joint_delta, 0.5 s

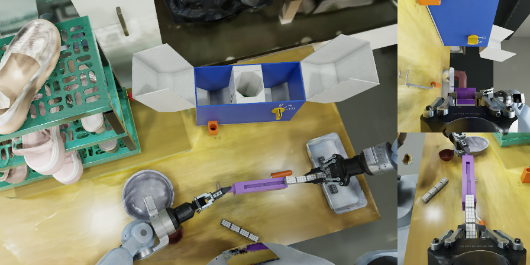R joints -131 14 67 109 30 8 -55, 233 -283 139, 5 68 -73, 99 -13 -5, 20. L joints 58 -40 26 -100 -106 24 28, 264 -42 125, 22 -97 -9, 3 -9 100, 30. Camera 170 71 1178, 26 -7 -96, -26 -97 0

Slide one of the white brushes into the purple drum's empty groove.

R508441463574526432594480 L500499500502501500502470
